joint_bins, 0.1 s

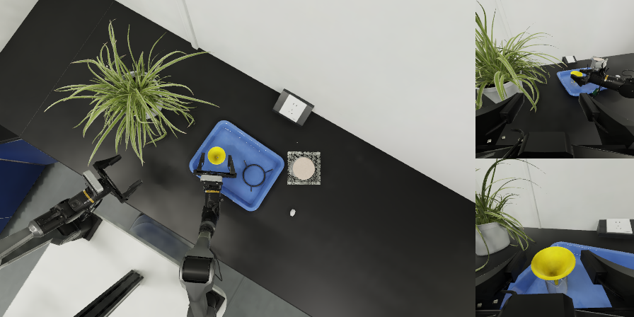R joints 27 133 -66 0 -55 4, 506 -33 90, 88 46 -9, 46 -89 -4, 84. L joints -17 63 -17 6 -25 -6, 300 188 196, 91 -32 -25, -33 -94 -1, 96. Camera 441 -170 1126, 10 6 -99, 52 -85 0

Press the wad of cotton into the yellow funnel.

128 124 134 128 127 127 220 128 128 128 128 128 128 255
